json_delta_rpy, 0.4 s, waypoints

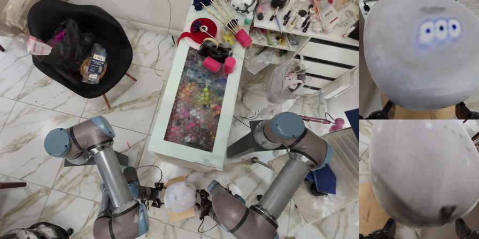R -301 -108 399, 45 48 -75, 89 -16 43, 88. L -281 97 392, -19 -57 -80, -98 19 9, 88. Camera -182 -13 1858, 27 -2 -96, -8 -100 -1

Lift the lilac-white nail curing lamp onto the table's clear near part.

{"right": {"position": {"x": 9.2, "y": -10.7, "z": 110.0}, "rotation": {"roll": 0.0, "pitch": 1.8, "yaw": -0.4}}, "left": {"position": {"x": 9.2, "y": -10.7, "z": 110.0}, "rotation": {"roll": 1.0, "pitch": -2.3, "yaw": 1.1}}}
